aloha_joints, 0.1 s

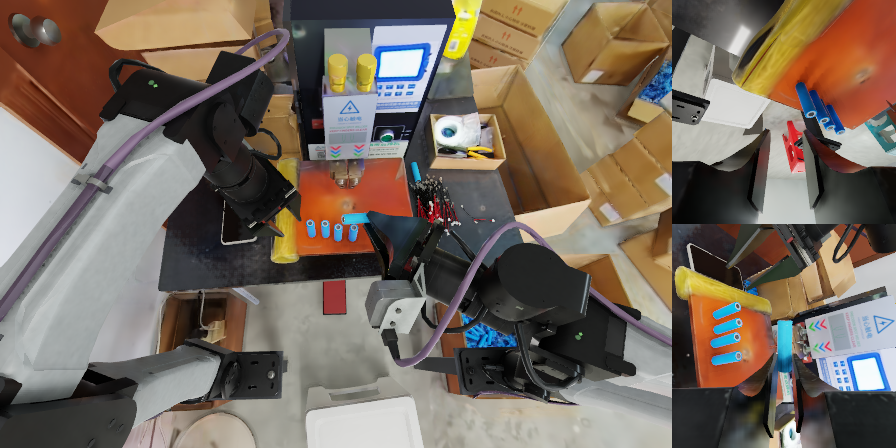R joints 63 51 33 10 4 -60, 195 14 253, 52 84 -15, 49 -15 86, 13. L joints -19 83 81 -79 6 -58, 225 143 198, 12 -16 -98, 62 -76 20, 31. Camera 28 70 642, 40 -1 -92, -2 -100 1
[-0.327, 1.441, 1.418, -1.380, 0.110, -1.016, 0.36, 1.096, 0.890, 0.567, 0.177, 0.077, -1.039, 0.15]

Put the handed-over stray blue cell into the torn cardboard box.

[-0.445, 1.372, 1.421, -1.329, -0.077, -0.725, 0.35, 1.096, 0.890, 0.567, 0.177, 0.077, -1.039, 0.00]
